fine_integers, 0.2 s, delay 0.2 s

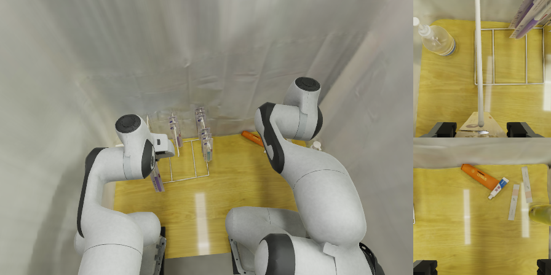R 329 -348 347, -2 -1 -100, 3 -100 0, 78. L 265 161 313, 4 1 -100, 10 -99 -1, 41. Camera -91 -42 1126, 48 -2 -88, -5 -100 -1
32892,-34763,34660,31364,409,-326,7800,26477,16068,31324,-31244,-1612,-654,4073

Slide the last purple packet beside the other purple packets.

32880,-34758,34662,31374,425,-317,7800,24632,10206,31352,-31313,-1646,-1716,3643
